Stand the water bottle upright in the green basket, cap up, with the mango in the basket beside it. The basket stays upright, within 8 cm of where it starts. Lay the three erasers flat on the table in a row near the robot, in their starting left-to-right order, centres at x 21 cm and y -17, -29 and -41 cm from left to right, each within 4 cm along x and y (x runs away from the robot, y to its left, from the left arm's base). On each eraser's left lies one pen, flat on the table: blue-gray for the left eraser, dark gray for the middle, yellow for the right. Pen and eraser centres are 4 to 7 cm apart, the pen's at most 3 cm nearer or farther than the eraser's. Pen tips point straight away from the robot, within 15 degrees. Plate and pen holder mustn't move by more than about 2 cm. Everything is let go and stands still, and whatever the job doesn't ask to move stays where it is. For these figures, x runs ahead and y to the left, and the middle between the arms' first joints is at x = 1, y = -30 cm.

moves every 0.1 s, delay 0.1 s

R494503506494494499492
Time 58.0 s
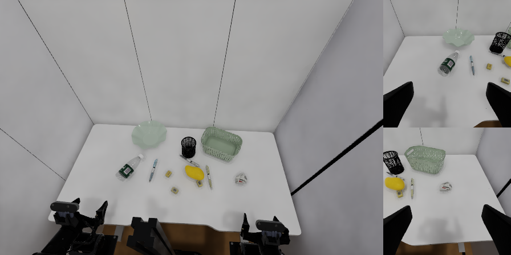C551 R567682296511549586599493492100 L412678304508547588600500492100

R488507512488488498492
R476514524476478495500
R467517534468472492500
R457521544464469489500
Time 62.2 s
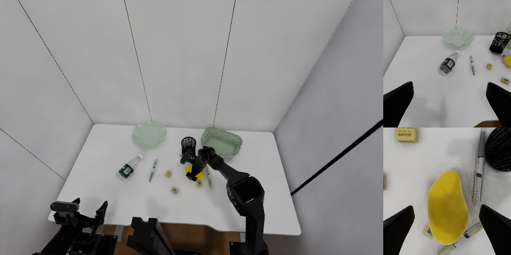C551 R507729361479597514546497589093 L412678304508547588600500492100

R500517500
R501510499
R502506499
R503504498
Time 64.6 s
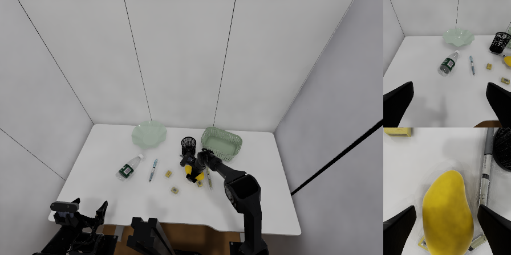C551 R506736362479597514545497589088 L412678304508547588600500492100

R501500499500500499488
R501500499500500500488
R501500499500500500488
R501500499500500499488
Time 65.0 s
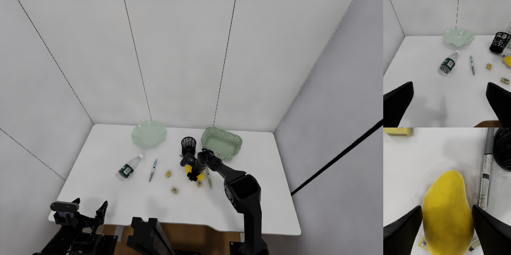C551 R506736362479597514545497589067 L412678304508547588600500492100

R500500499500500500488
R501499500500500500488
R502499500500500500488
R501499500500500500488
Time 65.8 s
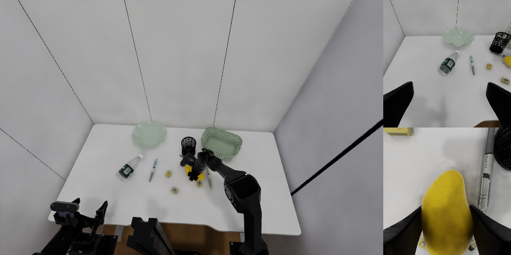C551 R507736362479597514545497589060 L412678304508547588600500492100

R505459508
R509448514
R511454516
R512464514
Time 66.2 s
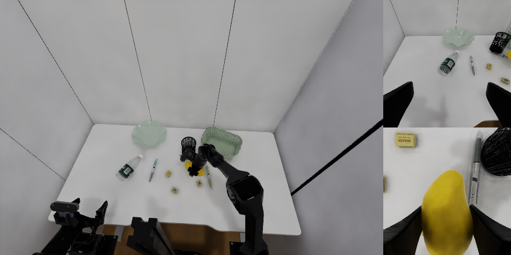C551 R507726364478597513545498589060 L412678304508547588600500492100

R509478508
R507487503
R505492501
R504492501
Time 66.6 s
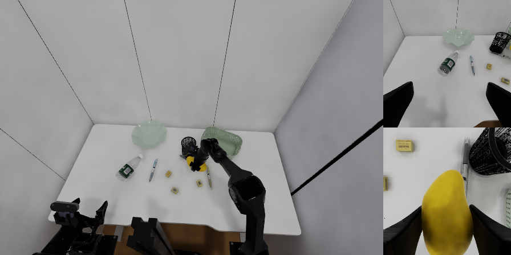C551 R509721367478597513546499589060 L412678304508547588600500492100

R504492501
R504492501
R504492502
R504492502
R504492502
R504492501
R504492502
R503493502
R502494501
R502494501
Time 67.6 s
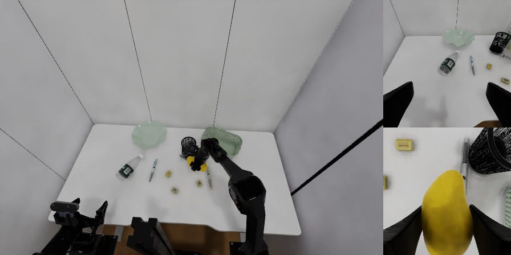C551 R509720367479597513546498589060 L412678304508547588600500492100

R502494501
R502494501
R502494501
R502494501
R501495501
R501497501
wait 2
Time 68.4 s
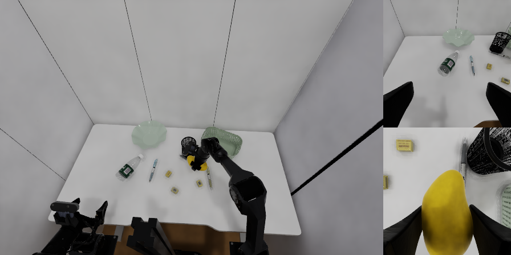C551 R509719367479597513545498589060 L412678304508547588600500492100

hold
R505494508501506500500
R510488516501511501500
R519479530502521503500
R527473541502529504500
R533474550502536505500
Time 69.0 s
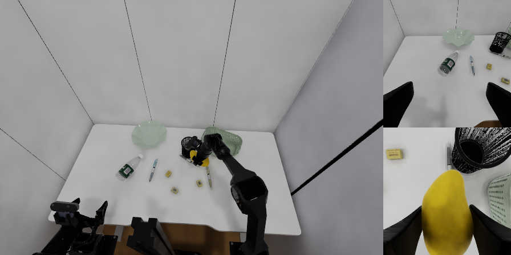C551 R514713374479596519558496582060 L412678304508547588600500492100

R537478555500539506500
R538489556499539506500
R537496555499539507500
R532504548499534506500
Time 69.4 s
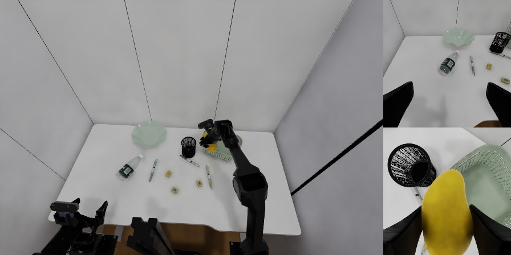C551 R527704393484594531587498550060 L412678304508547588600500492100

R527509541499529506500
R520511530499522504500
R514511521499516503500
R507509511498509502500
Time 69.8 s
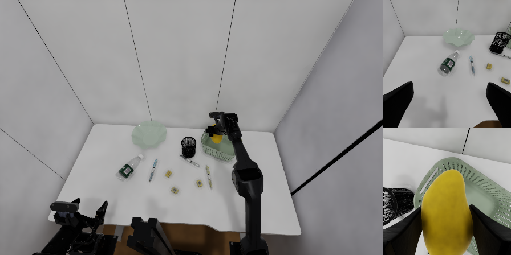C551 R537704406490593537598502520060 L412678304508547588600500492100

R502507505499504501500
R500507502
R499507501
R499507501
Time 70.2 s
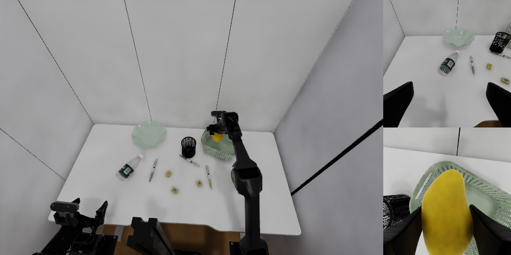C551 R538705408491593537599504515060 L412678304508547588600500492100

R499507501
R499507501
R499507501
R499507501
R499507501
R499506502
R499504502
R499503502
R499503502
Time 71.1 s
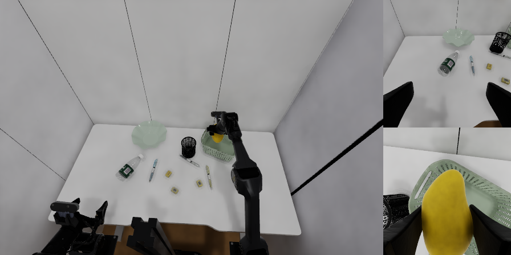C551 R538706407491593536599504515060 L412678304508547588600500492100

R499502502
R499502502
R499502502
R499502502
R499502502
R499502502
R499502502
R499502502
R500513503498501500500
R501523504496501500500
R502538505494502499500
R503548505493502499500
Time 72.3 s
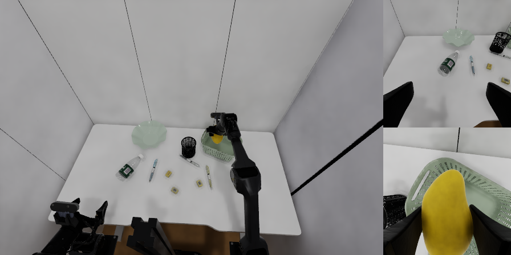C551 R538709408491594534599504515060 L412678304508547588600500492100

R503549505494501499500
R502546506496501499500
R501537505
R501532504498500500500
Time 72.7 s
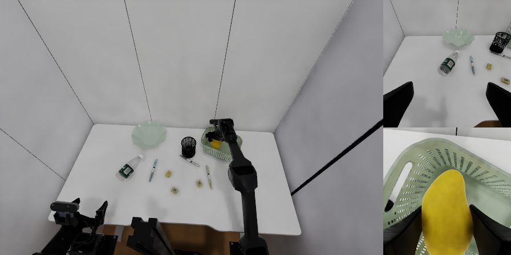C551 R539727409493596527599504513060 L412678304508547588600500492100

R500524503
R500517502
R500508502
R500503502
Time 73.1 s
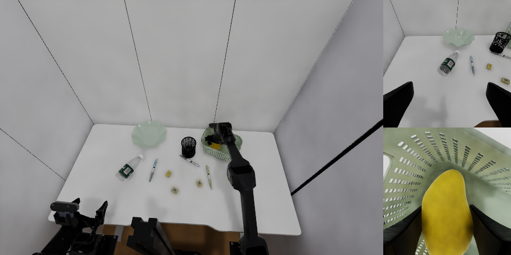C551 R539735409493597525599504513060 L412678304508547588600500492100

hold
hold
hold
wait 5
R500500499499500500518 L500506508491501502488
